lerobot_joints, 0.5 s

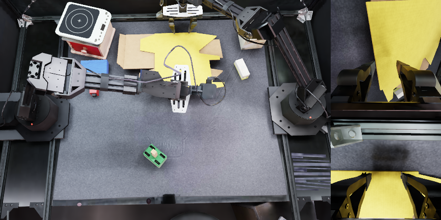R joints -44 50 -42 10 86 44, 353 -61 18, -19 1 -98, 1 -100 -1, 54. L joints -3 30 -16 25 69 -5, 69 -50 105, 38 -16 -91, 92 -6 39, 39. Camera -285 9 1010, 29 0 -96, -2 -100 -1
{"right_j1.pos": -44.0, "right_j2.pos": 50.3, "right_j3.pos": -42.1, "right_j4.pos": 9.7, "right_j5.pos": 86.4, "right_j6.pos": 43.7, "right_grip.pos": 100, "left_j1.pos": -2.9, "left_j2.pos": 30.1, "left_j3.pos": -15.6, "left_j4.pos": 25.0, "left_j5.pos": 68.5, "left_j6.pos": -4.6, "left_grip.pos": 72}

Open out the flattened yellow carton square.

{"right_j1.pos": -42.5, "right_j2.pos": 50.8, "right_j3.pos": -41.3, "right_j4.pos": 10.5, "right_j5.pos": 87.3, "right_j6.pos": 44.1, "right_grip.pos": 100, "left_j1.pos": 1.6, "left_j2.pos": 29.5, "left_j3.pos": -16.9, "left_j4.pos": 24.7, "left_j5.pos": 68.9, "left_j6.pos": -2.0, "left_grip.pos": 79}
